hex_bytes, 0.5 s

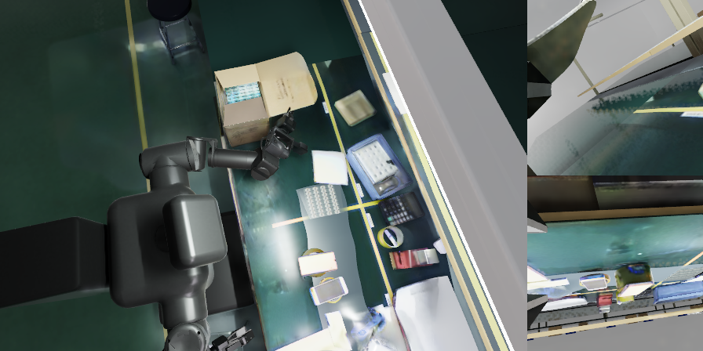R -57 1131 -210, 84 34 43, 38 -93 -1, 58. L 107 1025 635, 26 15 95, -56 83 2, 0. Camera 1213, 0 95 32, 100 0 0

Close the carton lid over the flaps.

8008008008008008007314936CA66B7BC86C7F9FFF
